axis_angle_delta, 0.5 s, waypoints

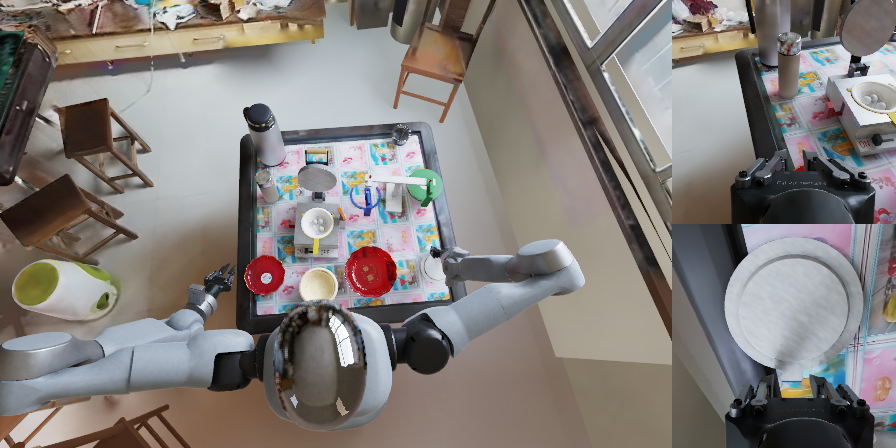R 360 -480 25, 48 -8 -88, 16 99 0, 43. L 305 329 222, 73 -22 -65, -29 -96 0, 21. Camera 19 -27 1361, 34 -2 -94, -8 -100 0

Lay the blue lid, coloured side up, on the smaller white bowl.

right position: 0.1 -0.1 -0.2; gripper: 0.0
left position: 0.0 0.0 0.0; gripper: 2.2
